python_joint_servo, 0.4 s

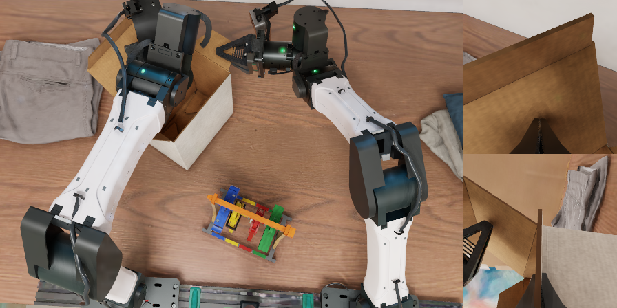R joints 21 133 96 21 -66 66, 483 87 209, 7 99 -11, 17 -12 -98, 3. L joints -16 97 87 -34 -35 -28, 465 221 274, 71 41 -57, 48 -88 -3, 0. Camera 48 39 921, 29 2 -96, 6 -100 0
right.servo_j([0.360, 2.318, 1.684, 0.369, -1.147, 1.157])
right.gripper.move(0.003)
left.servo_j([-0.284, 1.701, 1.513, -0.593, -0.615, -0.495])
left.gripper.move(0.000)

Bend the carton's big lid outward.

right.servo_j([0.360, 2.314, 1.682, 0.366, -1.152, 1.153])
right.gripper.move(0.000)
left.servo_j([-0.282, 1.701, 1.524, -0.593, -0.623, -0.497])
